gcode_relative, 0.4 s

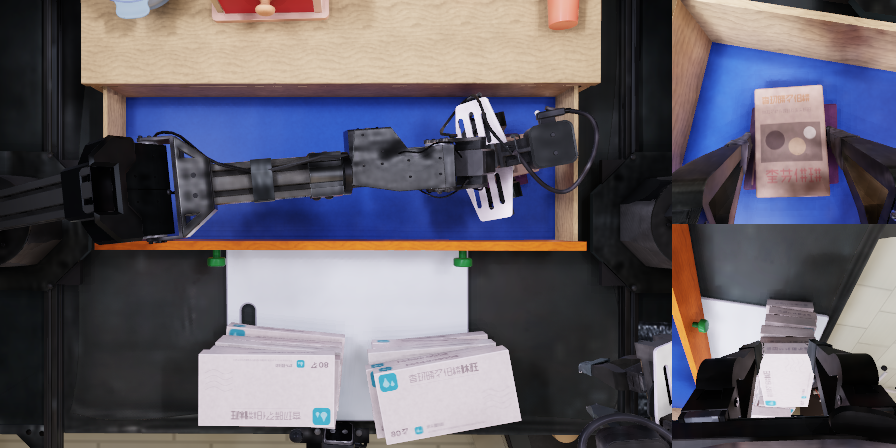R -185 -284 197, -5 34 -94, -98 -18 -1, 35. L 91 -232 42, 14 -60 -79, -98 -22 0, 59. Camera 1 -3 755, -1 1 -100, 0 -100 -1

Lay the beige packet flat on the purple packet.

T1 G91 G1 X0.0 Y0.0 Z0.0 A0.0 B0.0 C0.0 S34.2
T2 G91 G1 X-3.7 Y3.6 Z28.0 A0.0 B0.0 C0.1 S59.6
